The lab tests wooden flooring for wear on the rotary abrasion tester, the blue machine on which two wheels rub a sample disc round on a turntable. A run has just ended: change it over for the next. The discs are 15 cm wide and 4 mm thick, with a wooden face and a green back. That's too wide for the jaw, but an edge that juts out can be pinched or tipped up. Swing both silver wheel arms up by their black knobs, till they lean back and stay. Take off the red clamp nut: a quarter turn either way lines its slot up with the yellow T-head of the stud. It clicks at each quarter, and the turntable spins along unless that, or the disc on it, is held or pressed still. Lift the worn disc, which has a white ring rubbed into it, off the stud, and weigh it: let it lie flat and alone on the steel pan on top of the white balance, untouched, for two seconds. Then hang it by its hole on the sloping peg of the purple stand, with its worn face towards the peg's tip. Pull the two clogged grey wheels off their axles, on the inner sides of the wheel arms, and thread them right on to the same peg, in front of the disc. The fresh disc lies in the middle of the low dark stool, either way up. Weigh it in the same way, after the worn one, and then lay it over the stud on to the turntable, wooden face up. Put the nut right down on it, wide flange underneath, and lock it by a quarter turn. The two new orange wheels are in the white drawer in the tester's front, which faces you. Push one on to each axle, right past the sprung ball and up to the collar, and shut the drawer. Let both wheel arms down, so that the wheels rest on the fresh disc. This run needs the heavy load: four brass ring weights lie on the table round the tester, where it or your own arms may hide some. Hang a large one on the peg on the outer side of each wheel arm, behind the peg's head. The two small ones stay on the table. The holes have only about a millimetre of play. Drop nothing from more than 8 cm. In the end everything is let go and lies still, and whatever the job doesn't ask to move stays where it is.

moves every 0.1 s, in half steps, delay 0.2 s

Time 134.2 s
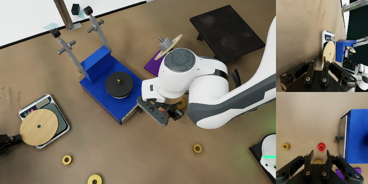C565 R525686314500600499429501571056e605536299 L384691291568555549544416532028e359549207

R498530500
R498526500
R498518504
R498516502
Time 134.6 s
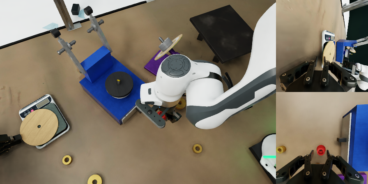C565 R524692314501600499430501571056e601539303 L384691291568555549544416532028e359549207

R498516502
R498518502
R496516504
R496512502
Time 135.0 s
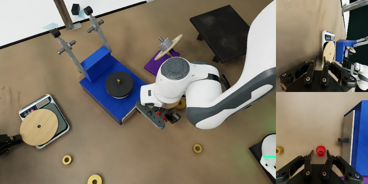C565 R524695314501600499430501571056e599541305 L384691291568555549544416532028e359549207

R498508502502500500460
R500504502502500500460
R500502502500500500460
R500502502500500500460
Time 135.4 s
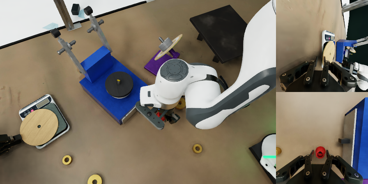C565 R524696315500600499430501571048e598542306 L384691291568555549544416532028e359549207

R500502502500500500467
R498502500500500500467
R498502500500500500467
hold
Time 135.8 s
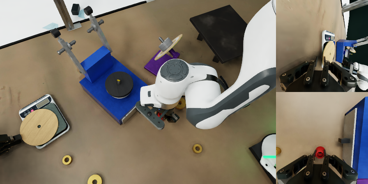C565 R524696315500600500430501571033e598541306 L384691291568555549544416532028e359549207

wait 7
R500456500
R500410502
R497378514
R493386518
R479404527
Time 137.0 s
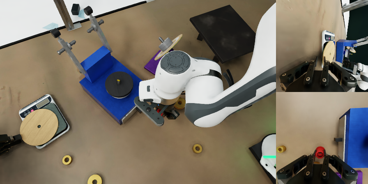C565 R522685316500600500430500571033e603537301 L384691291568555549544416532028e359549207

R474404539
R470410545498498498490
R466420544
R466444548498498500490
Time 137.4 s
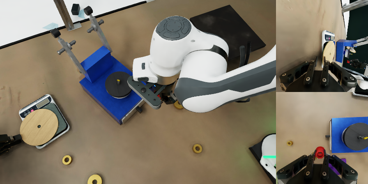C565 R517664323500600500430500571033e611532292 L384691291568555549544416532028e359549207

R466460548
R468472543
R464474544500498498490
R462476550
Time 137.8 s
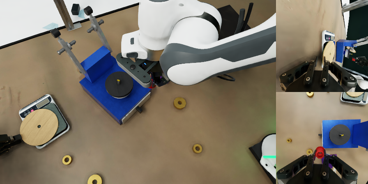C565 R510652333499600499429500571033e610533295 L384691291568555549544416532028e359549207

R464482550
R477488531
R481488521
R481486519500498498490
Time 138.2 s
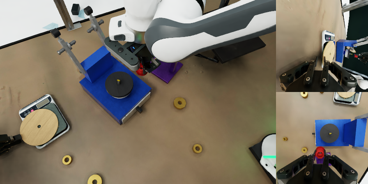C565 R502649344500600499429500570033e606537304 L384691291568555549544416532028e359549207

R481488525
R485492523
R489492514
R492490508
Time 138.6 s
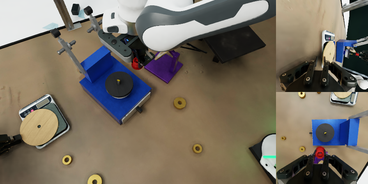C565 R498647349500600499428501570033e604540308 L384691291568555549544416532028e359549207

R492492510
R491494512
R492494510
R494492508
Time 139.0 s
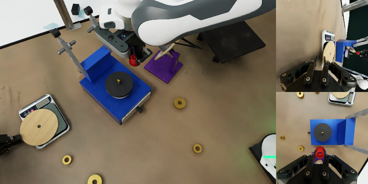C565 R496646351500600499428501570033e602542310 L384691291568555549544416532028e359549207

R496494504
hold
Re498496490
R502496498e499494488
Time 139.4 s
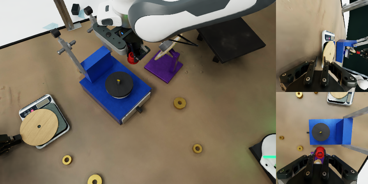C565 R495646353500600499428501570033e601543311 L384691291568555549544416532028e359549207

R500494496
R502496498
hold
hold
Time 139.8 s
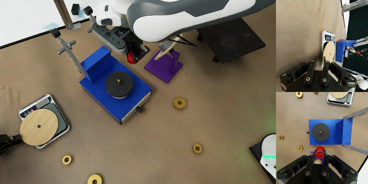C565 R495645353500600499428501570033e600543310 L384691291568555549544416532028e359549207

hold
hold
hold
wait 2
L510498506
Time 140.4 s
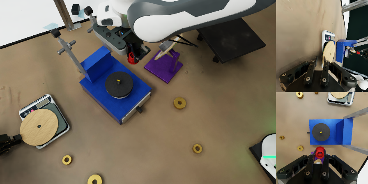C565 R495645353501600499428501569033e601542310 L384691291568555549544416532028e359549207

L521498515
L527498519
L525502519
L510490508502500498473
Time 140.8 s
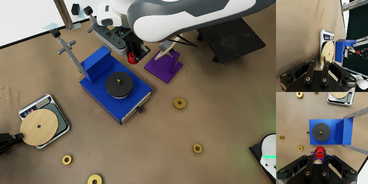C565 R495645353501600499428501569033e601542310 L387691292568554549544416532028e359549207

L496478500504500496473
L494458496506500490475
L500448496509500486485
L508444500511500484488
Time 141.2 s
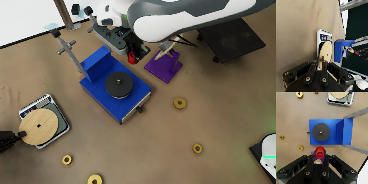C565 R495645353501600499428501569033e601542310 L389688294570552550542414530014e360548207

L512442505513500485490
L506466502506498490493
L500492500502498500495
L504502500500500500495
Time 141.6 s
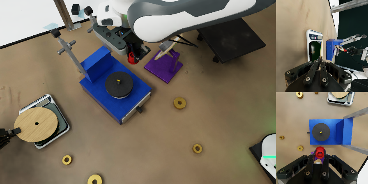C565 R495645353501600499428501569033e601542310 L390676295575540553532408524005e360545203

L502500502500500500495
hold
hold
hold
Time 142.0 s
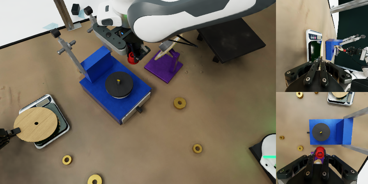C565 R495645353501600499428501569033e601542310 L391676295575539553532408523005e361544202

hold
L500464498
L500430496
L528430503502502496495
L556462511504504494495
L559490517504502492495
L551488520504502494495
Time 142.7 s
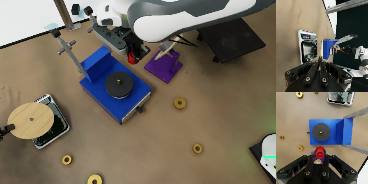C565 R495645353501600499428501569033e601542310 L394665296576538553531407522005e368539197

L555482521504502492495
L567484521504502492495
L539494514
L537492514502502496495
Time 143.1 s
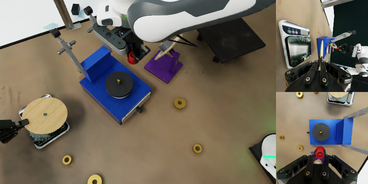C565 R495645353501600499428501569033e601542310 L407662299579532552526405518005e369539200

L549486518504504492495
L571484523506504490495
L539494516
L533492514502500496496
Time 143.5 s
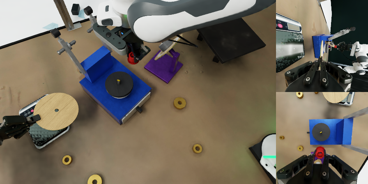C565 R495645353501600499428501569033e601542310 L417659303582527551522404515005e370540202

L547486518504502494495
L573484523504504492495
L543494516
L533494520502500496495
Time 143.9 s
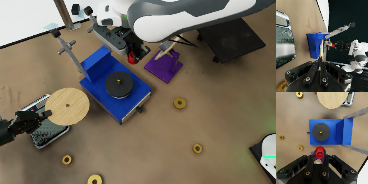C565 R495645353501600499428501569033e601542310 L428657306584522550518402512005e371541205

L545492524504502492495
L569492529506504490495
L564498535504504492495
L554498539504502494495
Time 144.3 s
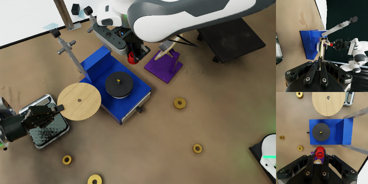C565 R495645353501600499428501569033e601542310 L438655310586517549514401510005e372544209

L556498541504502494495
L558502543504502492495
L556506545504504492495
L548508544504504492496
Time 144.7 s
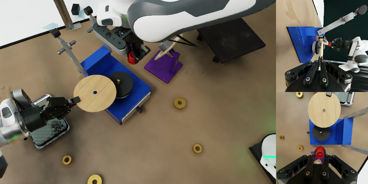C565 R495645353501600499428501569033e601542310 L451654317587511547509401506005e372550217

L531508527
L523504521502502498495
L521502521504502498495
L527504523
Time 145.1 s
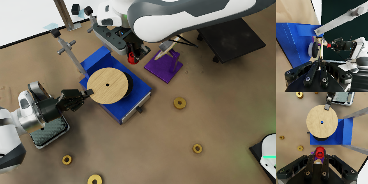C565 R495645353501600499428501569033e601542310 L460655324589505546504400503005e372558225

L523508517502502496495
L515504513
L511502513
L512504511
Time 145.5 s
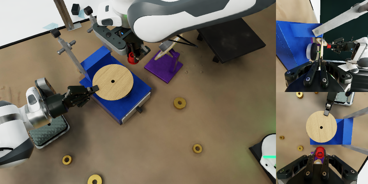C565 R495645353501600499428501569033e601542310 L465655328589503545502400501005e373561228

L512504511500500498496
L512504511
L512504511502502498495
L508502506
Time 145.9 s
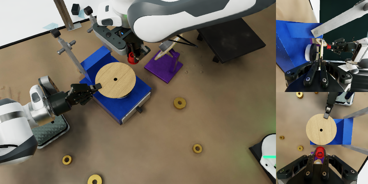C565 R495645353501600499428501569033e601542310 L467656330590502545501400501005e374563229

hold
hold
hold
hold
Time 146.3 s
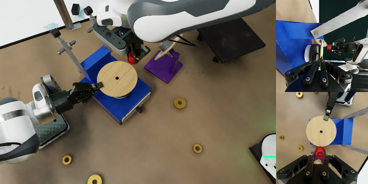C565 R495645353501600499428501569033e601542310 L468656332590501544501400500005e374565231

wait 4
L502506502498500502496
L506510502496500504495
L506508502
L502508502
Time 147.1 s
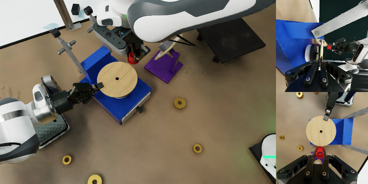C565 R495645353501600499428501569033e601542310 L468657331590502544501400501005e375565231

L498512502
L498512502
L502510500
L500512502
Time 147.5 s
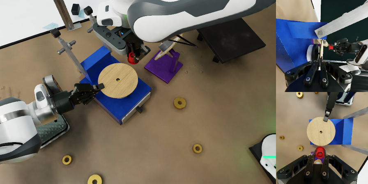C565 R495645353501600499428501569033e601542310 L469659331590503544502400502005e375565231

L500510500
L500512502
L500512502
L500510502
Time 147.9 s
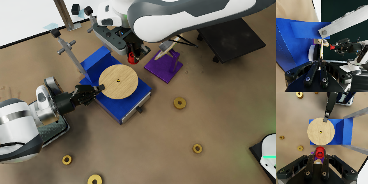C565 R495645353501600499428501569033e601542310 L469661331590503544502400502005e375567232

L500510500
L500510500
L500510500
L500512502
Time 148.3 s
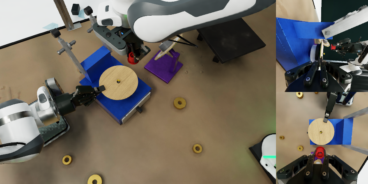C565 R495645353501600499428501569033e601542310 L469663331590503544502400502005e375568233

L500514502
L500514500
L500506500
hold
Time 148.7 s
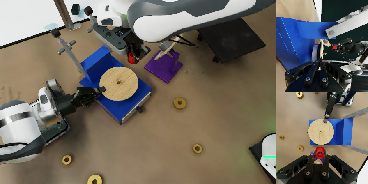C565 R495645353501600499428501569033e601542310 L469665332590503544502400502005e375570234

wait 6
R483506483500484500490
R466512464500470500490
R454518454500468500490
R458518462500468500490
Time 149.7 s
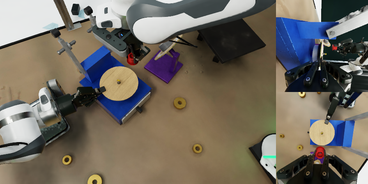C565 R493646350501600499423501563033e600543310 L469665332590503544502400502005e375570234

R479510485500482500490
R479508483500486500490
R477508479500480500490
R471510473500480500490
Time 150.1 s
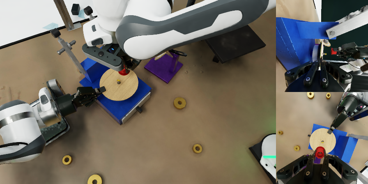C565 R486649343501600499412501547033e595546311 L469665332590503544502400502005e375570234

R484506489500490500490
R494508498500494500490
R494514496
R490518492500496500490
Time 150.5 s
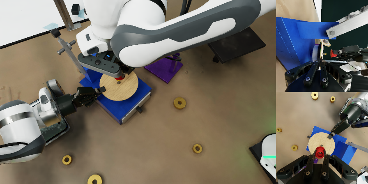C565 R482650339500600500407500538033e593548312 L469665332590503544502400502005e375570234

R490516494500494500490
R492510498
R494512500
R496514502
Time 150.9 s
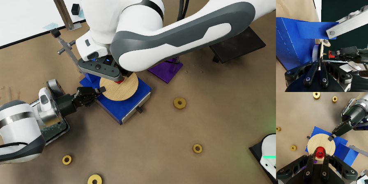C565 R481653338501600500406501534033e592549312 L469665332590503544502400502005e375570234

R498512502
R498506500
hold
hold
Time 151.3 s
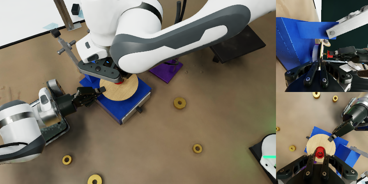C565 R481656337501600499406501534033e591550313 L469665332590503544502400502005e375570234

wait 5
R500506500
R500512500
R500514500
R500514502
R500514502
R500512500
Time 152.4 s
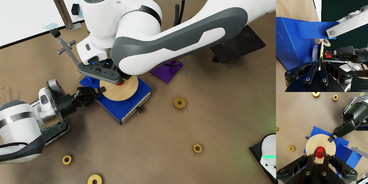C565 R481658338501600499406501534033e591551314 L469665332590503544502400502005e375570234

R500514498
R500512500
R500512500
R500514500
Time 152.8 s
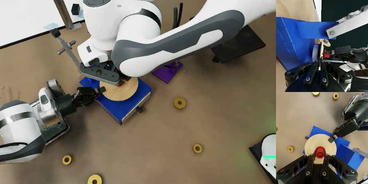C565 R481660338501600499406501534033e590552314 L469665332590503544502400502005e375570234

R500514500
R500514500
R500506500
R500504500
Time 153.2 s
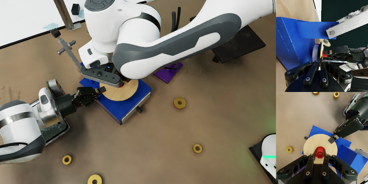C565 R481663338501600500406501534033e590552315 L469665332590503544502400502005e375570234

R500504500
R500504500
R500504500
R500504500
R500504500
R500504500
R500504500500534500490
R500504500500570500490
R500504498502582500490
R500504498502582500490
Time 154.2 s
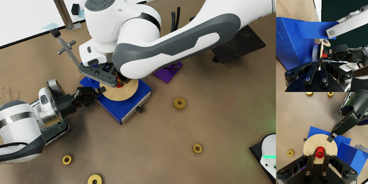C565 R481663338500600499414501551033e589552314 L469665332590503544502400502005e375570234

R502504498500580500490
R502504500500580500490
R502504500500580500490
R502504498500580500490
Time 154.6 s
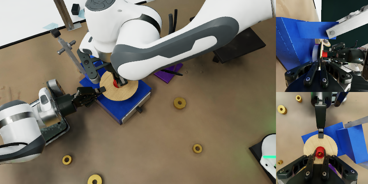C565 R480663338500600500461500592033e588551311 L469665332590503544502400502005e375570234

R502504498500580500490
R502504496500580500490
R502504496500544500490
R502504498500510500490
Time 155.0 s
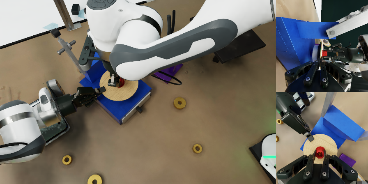C565 R480663338500600500522500598033e587550308 L469665332590503544502400502005e375570234

R502504498
R502504498
R502504498
R502504498
R502504498
R502504498
R502504498500500500523 L500504500500498500526
R502504498500500500523 L500504500500498500526
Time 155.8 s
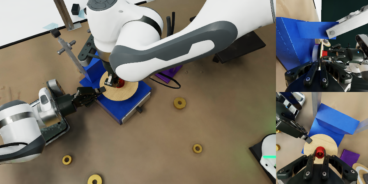C565 R480663338500600500534500594033e587550307 L469665332590503544502400502005e375570234

R502504498500500500523 L500502500500500500524
R500502500500500500516 L500494504502500498514
R500498500500500500507 L500492504502500498505
hold
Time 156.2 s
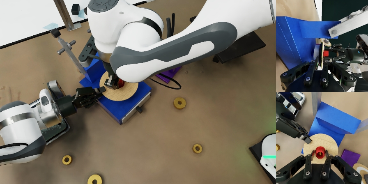C565 R481664338500600500534500594052e587549307 L469666331590503544503400502027e375570234

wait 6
R502472498 L473500487
R504446496 L445500473
R504444496 L445496471
R523478477504508504484 L451488472496498508500
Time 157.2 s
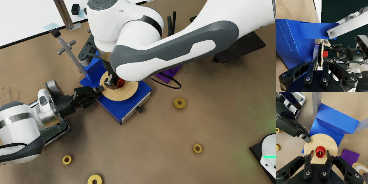C565 R481660338500600500534500594056e588548306 L466666330589503545502400502030e374569233

R542506460508514510484 L455484472493496516500
R550508452510512510487 L451478470491496518500
R552498454510512510500 L445478469491494516500
R546502458507514512500 L445484469491492518500
